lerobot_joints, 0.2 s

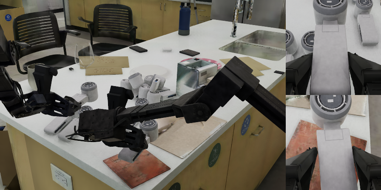R joints 54 58 -35 -52 85 107, 437 39 87, 53 -59 -61, -67 -74 12, 47. L joints 7 40 3 70 -44 -45, 610 231 136, 75 -57 -34, -60 -80 -1, 44. Camera -285 107 577, 90 -10 -42, -11 -99 0
{"right_j1.pos": 54.4, "right_j2.pos": 57.6, "right_j3.pos": -34.6, "right_j4.pos": -52.4, "right_j5.pos": 84.8, "right_j6.pos": 107.2, "right_grip.pos": 75, "left_j1.pos": 7.3, "left_j2.pos": 40.3, "left_j3.pos": 3.4, "left_j4.pos": 70.1, "left_j5.pos": -43.9, "left_j6.pos": -44.6, "left_grip.pos": 70}

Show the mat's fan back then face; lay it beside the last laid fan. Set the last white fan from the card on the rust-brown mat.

{"right_j1.pos": 55.0, "right_j2.pos": 60.0, "right_j3.pos": -35.4, "right_j4.pos": -53.7, "right_j5.pos": 84.9, "right_j6.pos": 108.2, "right_grip.pos": 6, "left_j1.pos": 7.4, "left_j2.pos": 40.7, "left_j3.pos": 2.6, "left_j4.pos": 70.3, "left_j5.pos": -43.7, "left_j6.pos": -45.1, "left_grip.pos": 0}
